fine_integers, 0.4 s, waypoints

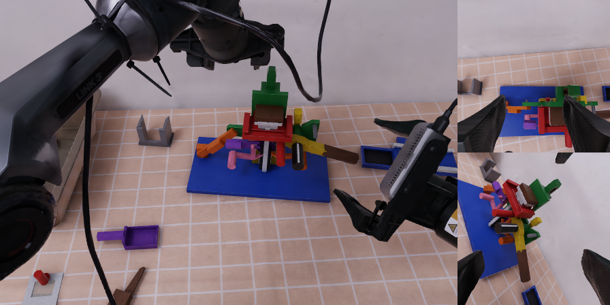R 352 -155 161, 84 47 -27, 49 -46 75, 100. L 489 16 233, 58 -14 -80, -14 -99 8, 60. Camera 14 18 543, 68 2 -73, -1 -100 -3
35183,-15457,16066,17926,14913,17439,9970,48924,1584,23276,28679,-1579,9436,5982

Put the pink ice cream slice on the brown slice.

35204,-15468,16031,17921,14957,17430,10029,53231,8611,25709,27449,-1521,11244,6022
